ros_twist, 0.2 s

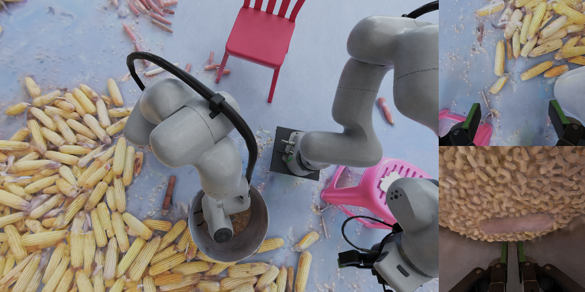R 261 -77 75, -31 -24 -92, 81 -58 -12, 16. L 348 386 503, 45 -1 -89, 0 -100 1, 91. Camera 212 -40 1145, -20 -4 -98, -21 98 0

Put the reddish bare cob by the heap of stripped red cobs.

right_twist: {linear: {x: 0.001, y: 0.001, z: -0.044}, angular: {x: 0.01, y: -0.01, z: 0.00}}
right_gripper: {position: 0.017}
left_twist: {linear: {x: 0.000, y: 0.000, z: 0.000}, angular: {x: 0.00, y: 0.00, z: 0.00}}
left_gripper: {position: 0.091}
